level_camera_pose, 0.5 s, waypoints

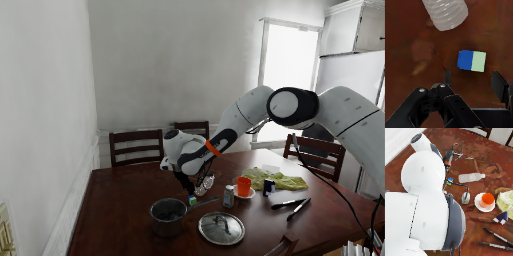R -7 518 878, 23 91 34, 56 16 -81, 56. Camera 601, 1 22 98, 100 -3 0
R498630470523591534556516419056

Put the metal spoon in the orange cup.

R491618452515596525584501445036
